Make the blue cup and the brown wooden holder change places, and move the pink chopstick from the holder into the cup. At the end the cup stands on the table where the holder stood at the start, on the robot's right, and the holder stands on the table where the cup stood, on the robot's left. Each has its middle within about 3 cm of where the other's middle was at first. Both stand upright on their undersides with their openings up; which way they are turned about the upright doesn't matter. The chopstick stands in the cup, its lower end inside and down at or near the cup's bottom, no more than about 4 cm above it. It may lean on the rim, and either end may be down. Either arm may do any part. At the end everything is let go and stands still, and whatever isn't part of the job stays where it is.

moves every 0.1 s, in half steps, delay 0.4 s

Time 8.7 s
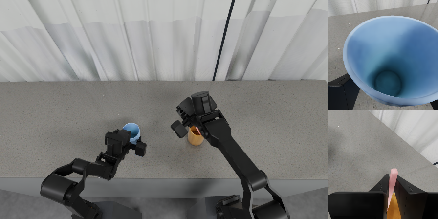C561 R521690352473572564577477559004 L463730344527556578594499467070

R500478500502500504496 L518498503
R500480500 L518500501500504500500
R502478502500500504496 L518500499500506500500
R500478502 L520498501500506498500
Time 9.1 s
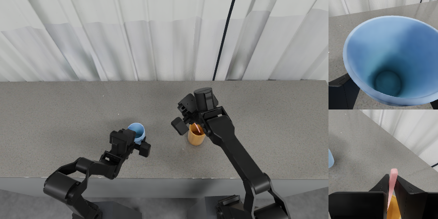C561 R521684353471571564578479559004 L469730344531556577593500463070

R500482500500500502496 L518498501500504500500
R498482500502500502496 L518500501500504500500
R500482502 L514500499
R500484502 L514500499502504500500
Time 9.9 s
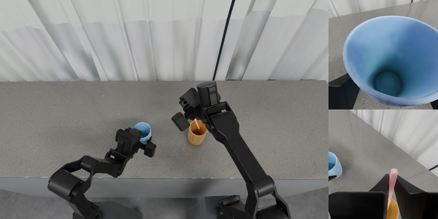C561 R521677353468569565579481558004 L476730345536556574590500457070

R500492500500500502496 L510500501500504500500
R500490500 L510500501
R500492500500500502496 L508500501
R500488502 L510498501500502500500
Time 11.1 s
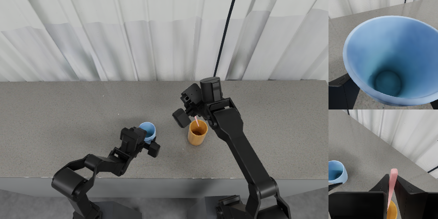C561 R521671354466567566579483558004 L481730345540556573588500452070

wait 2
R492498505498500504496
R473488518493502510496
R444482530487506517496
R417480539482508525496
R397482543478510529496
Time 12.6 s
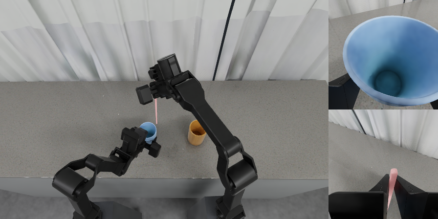C561 R487667366454571554586520547004 L482730345540556573588500452070

hold
hold
hold
hold
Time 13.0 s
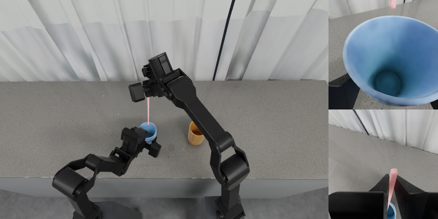C561 R482668367453571552586524544004 L482730345540556573588500452070

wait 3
R500512498
R498522494
R497530492
R497528492
R499528492
R498526494
R498526494
R498526494
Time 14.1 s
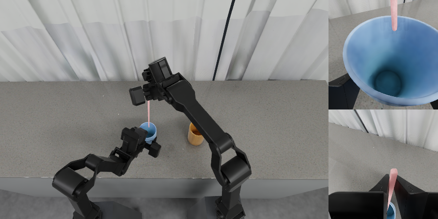C561 R482672365453571552586524545004 L482730345540556573588500452070

R498522494
R498520494
R498522494
R498522494
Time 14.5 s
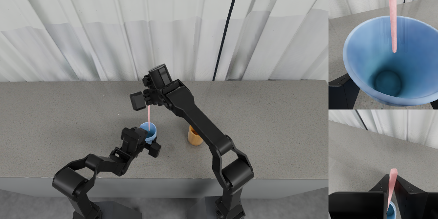C561 R482678364453571552586524545004 L482730345540556573588500452070

R498524494
R498520494
R500520494
R498516496
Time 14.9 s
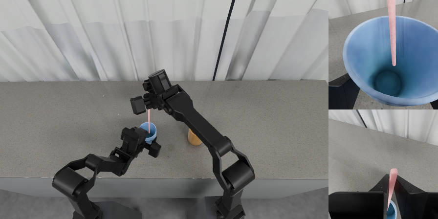C561 R481683362453571552586524545004 L482730345540556573588500452070

R498514496
R498510498
R500512498
R500510498
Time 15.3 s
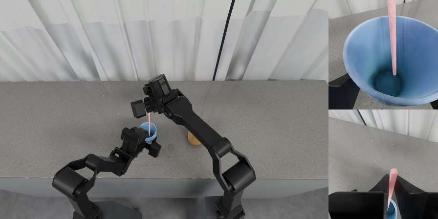C561 R481687361453571552586524545004 L482730345540556573588500452070

R498510498
R500508498
R500506498
R500506498
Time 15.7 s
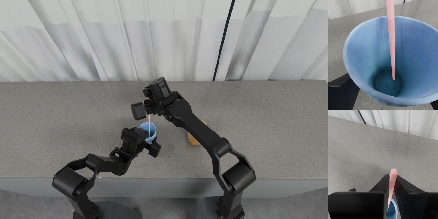C561 R481689360453571552586524545004 L482730345540556573588500452070

R500506498
R500506500
R500508498
R500510498
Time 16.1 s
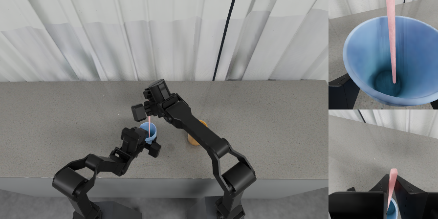C561 R481691360453571552586524545004 L482730345540556573588500452070

R500510498
R498506498
R498508498
R500506498
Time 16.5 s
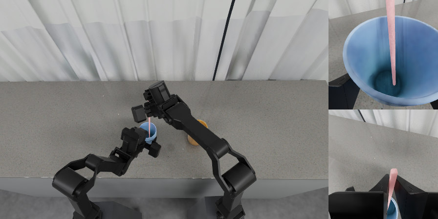C561 R481692359453571552586524545004 L482730345540556573588500452070

hold
hold
hold
hold
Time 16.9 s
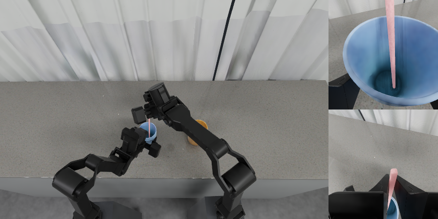C561 R481694359453571552586524545004 L482730345540556573588500452070

hold
R500498500500500500540
R500500500500500500540
R500498500500500500535
R500500500500500500513
hold
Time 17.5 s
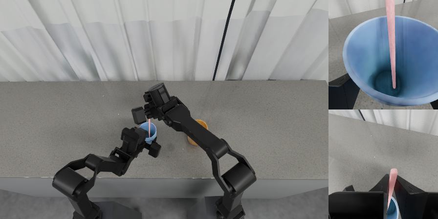C561 R481694359453571552586524545008 L482730345540556573588500452070

hold
hold
hold
hold
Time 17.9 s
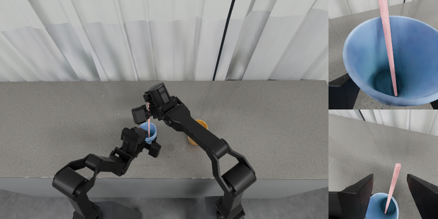C561 R481694359453571552586524545047 L482730345540556573588500452070

R502488496
R507478492
R511472491
R511472491
R511474489
R509474489
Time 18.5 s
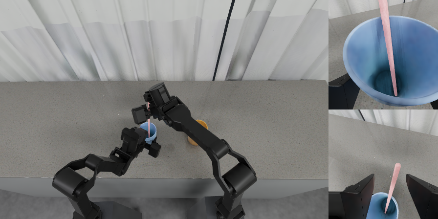C561 R481693358453571552586524545045 L482730345540556573588500452070

R509474491
R509472491
R508482495
R502492496
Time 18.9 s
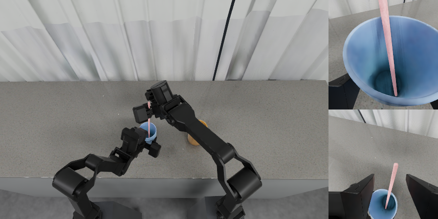C561 R483687356453571553586524544045 L482730345540556573588500452070

hold
hold
hold
hold
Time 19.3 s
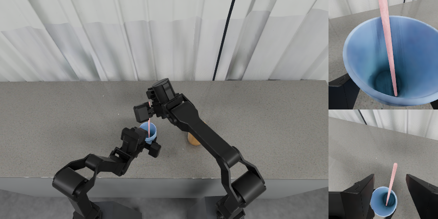C561 R485683355453571553586524544045 L482730345540556573588500452070

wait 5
R514506505500502498500
R553528514498510494500
R603552519499518488500
R645572516499526482500
R670588503498530476500
R679596484496532476500
R673592467493530478500
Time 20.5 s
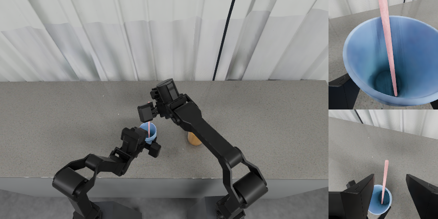C561 R492686356457573554589522541045 L482730345540556572588500452070

R649580456493528482500
R613562455495522484500
R566540468497512490500
R527516488498504496500
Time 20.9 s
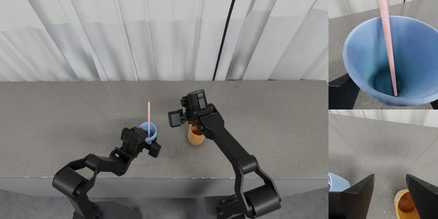C561 R526702355480578559597508522045 L482730345540556572588500452070

R506502498
hold
hold
hold
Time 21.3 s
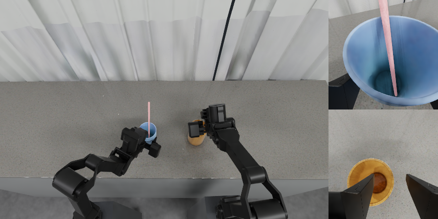C561 R545713347495582558600499509045 L482730345540556572588500452070

hold
R498510502500500500491
R500516506500502500491
R500520506
R502518506
R502518504
R502516504
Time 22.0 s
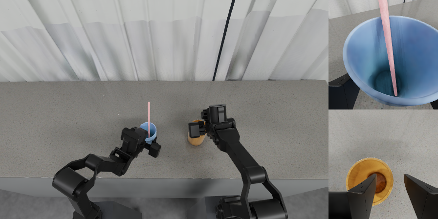C561 R545714347495581558600500510036 L482730345540556572588500452070

R500514504
R500514504
R502510504
R502512504
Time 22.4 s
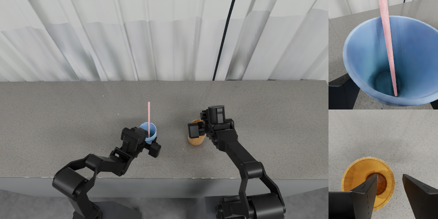C561 R545717348495581558600500509035 L482730345540556572588500452070

R500510504
R500512502
R500510502
R502508502
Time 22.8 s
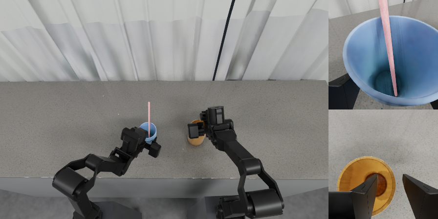C561 R545719349495582558600500509035 L482730345540556572588500452070

R502510502
R500510502
R500510504
R500508504
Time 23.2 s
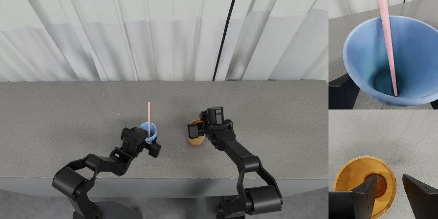C561 R545721349495582558600500509035 L482730345540556572588500452070

R502508502
R500506502500500500465
R500504500500500500465
R502500500500500500480
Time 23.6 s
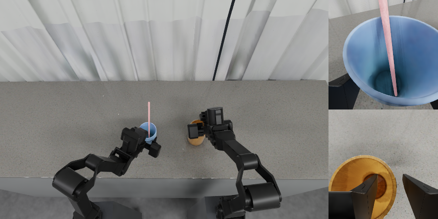C561 R545723350495582558600500509035 L482730345540556572588500452070

R502500500500500500491
R500502500500500500491
R500502500500500500491
hold
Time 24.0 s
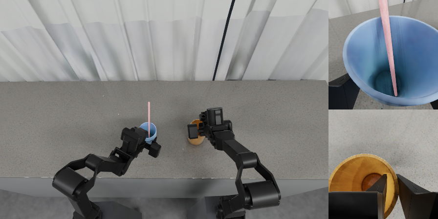C561 R545724350495581558600500509010 L482730345540556572588500452070

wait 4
R500488500
R500476500
R500468500
R500466504
R500466504
R500466502
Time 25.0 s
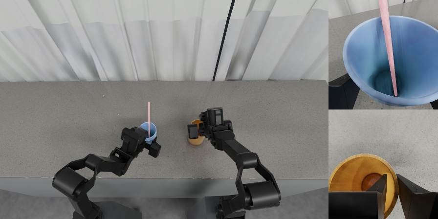C561 R546723350495582557600500509010 L482730345540556573588500452070

R500470502
R500484502
R500492502
hold
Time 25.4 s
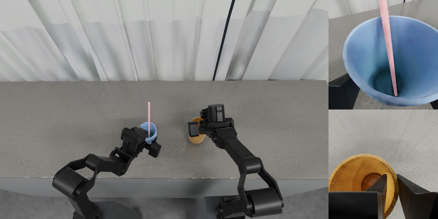C561 R546717350495582557600500509010 L482730345540556572588500452070

hold
R502496506
R503492518
R503484538502502500491
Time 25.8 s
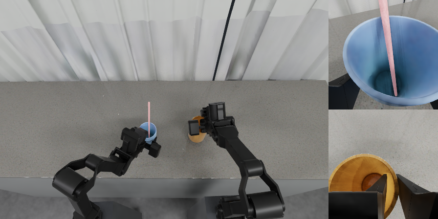C561 R546715350495582557600500509010 L482730345540556572588500452070

R507482553500504500491
R509478569500506500491
R513480579500506500491
R516482587502506500491
R520484592502506500491
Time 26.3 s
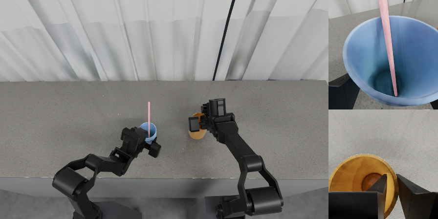C561 R546713355496582557600500508010 L482730345540556572588500452070

R524486594500508500491
R524492594500506500491
R526496592500506500491
R528500586502506500491
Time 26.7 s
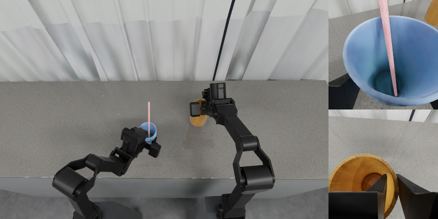C561 R549710371498582558600500504010 L482730345540556572588500452070

R527504578502506500491
R528510566500506500491
R524510556
R521508545500504500491
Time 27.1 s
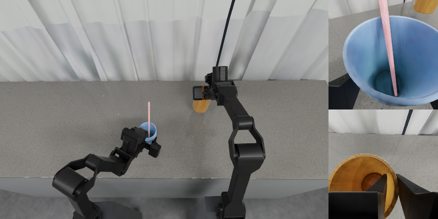C561 R554710389501582557600500500010 L482730345540556572588500452070

R516506533
R511502519
R503500508
R500496502
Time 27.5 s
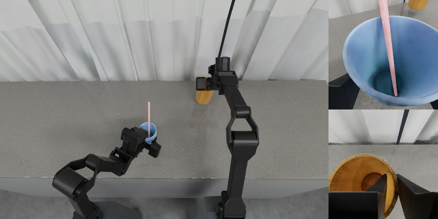C561 R559714402503582557600500496010 L482730345540556572588500452070

hold
hold
hold
hold
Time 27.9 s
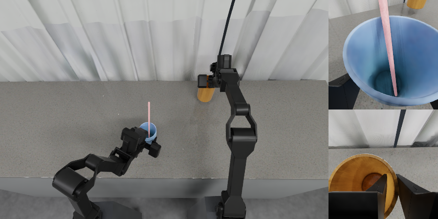C561 R561715405503583556600499495010 L482730345540556572588500452070

hold
L510500503500502500500
L533498512500508500500
L565496522500512500500
L592498526500516500500
L617500526500520500500
L633500523500522500500
L641502513500524500500
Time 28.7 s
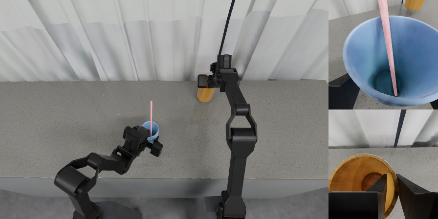C561 R561715405503583556600500495010 L486730346542556571587500450070

L640504503500524500500
L631506495500522500500
L613506487498518500500
L587506484498514500500
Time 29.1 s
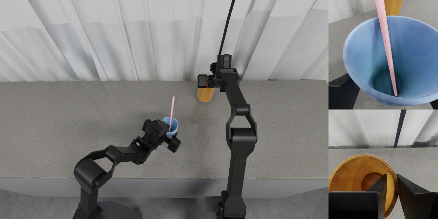C561 R561715405503582556600500495010 L510730351552556565578500438070

L553504489500508500500
L520506495
hold
hold
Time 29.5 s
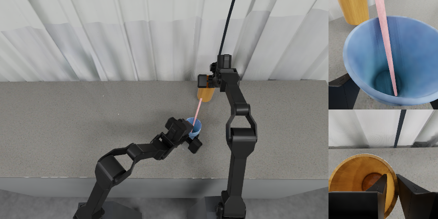C561 R561715405503582557600500495010 L535732349560557556568499427070

hold
hold
hold
hold
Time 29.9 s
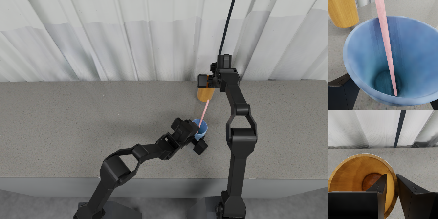C561 R561715405503582557600500495010 L539732348562557554566499425070

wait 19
L500506500
L500510500
L500514500
L500516500
L498512500
L500510500
L500510500
L500512500
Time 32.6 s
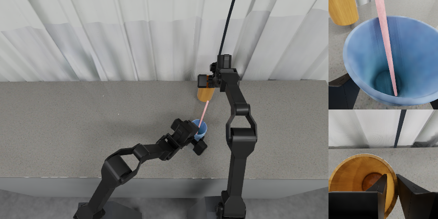C561 R561715405503582557600500495010 L539735348562557555567499425070

L500508502
L500508500
L500510498
L500510500
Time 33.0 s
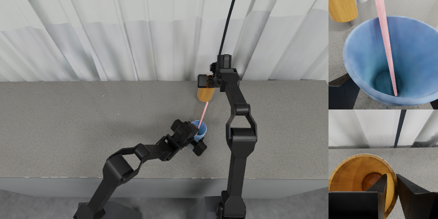C561 R561715405503582557600500495010 L539737348562557554567499425070

L498510500
L498508500
L500508500
L500510502
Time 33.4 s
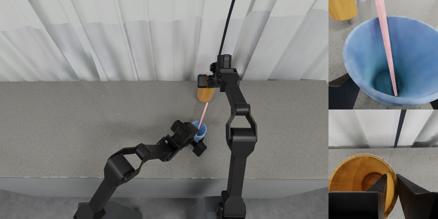C561 R561715405503582557600500495010 L539738348562557555567499425070

L500506500
hold
hold
hold
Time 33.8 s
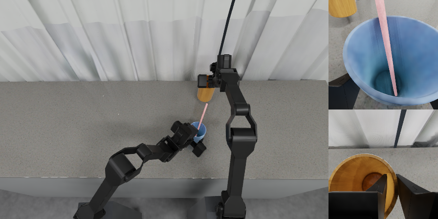C561 R561715405503582557600500495010 L539740348562557555567499425070

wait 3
L500502500500500502517
L500500500500500500517
L500502498500500500510
hold
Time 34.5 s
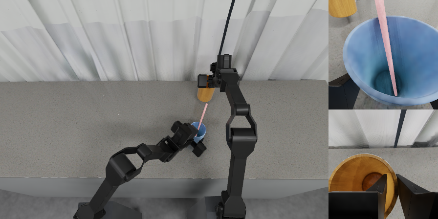C561 R561715405503582557600500495010 L539740348562556555567499425070

hold
hold
hold
L492494493
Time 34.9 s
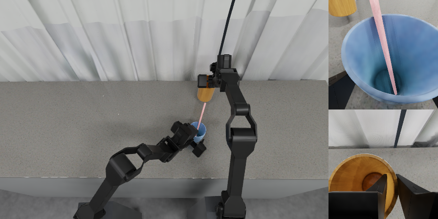C561 R561715405503582557600500495010 L539741348562557555567499425086

L485488487
L481484485
L481484483
L479486483
L479486483
L483484485
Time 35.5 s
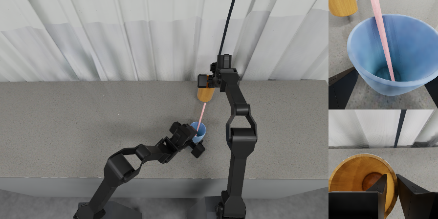C561 R561715405503582557600500495010 L537739346562557555567500425086

L483486483
L481484487
L481484485
L481484485
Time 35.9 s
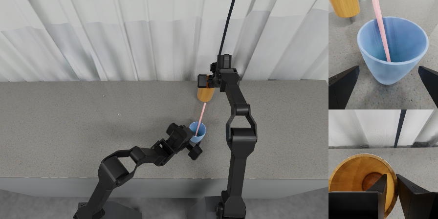C561 R561715405503582557600500495010 L533736343562557555567500425086

L479486483
L479486483
L481488485
L491492491
